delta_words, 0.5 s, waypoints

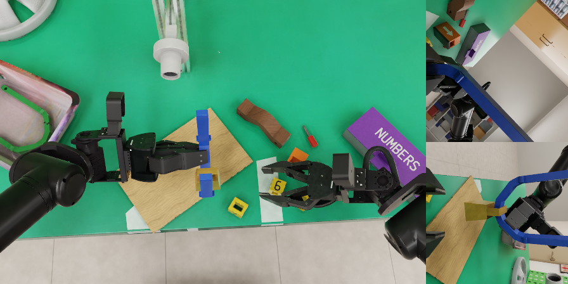R 109 872 215, -94 32 12, 13 2 99, 47. L -23 819 259, 100 0 6, 4 -70 -71, 12. Camera 978, 0 94 33, 100 0 0

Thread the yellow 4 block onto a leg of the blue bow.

R right 68 down 17 near 19 tipnear 3 cw 11 tipright 10 close 1 L right 0 tipaway 0 close 12
